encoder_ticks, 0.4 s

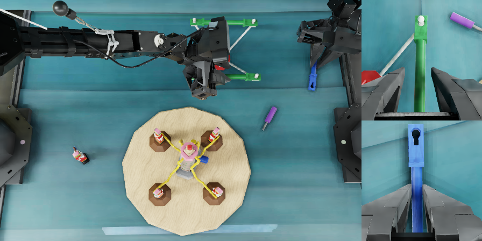R joints -72 12 37 16 64 -159, 216 -350 15, -41 10 -91, 23 97 0, 11. L joints 21 26 8 -67 17 79, 155 -102 96, 0 -78 -63, -100 0 -1, 28. Camera -160 12 775, 28 -1 -96, 0 -100 1
1226,2185,2468,2225,2772,239,11,2282,2342,2134,1283,2236,2950,28

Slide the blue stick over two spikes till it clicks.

1226,2185,2468,2225,2772,239,2,2281,2349,2143,1268,2234,2962,29
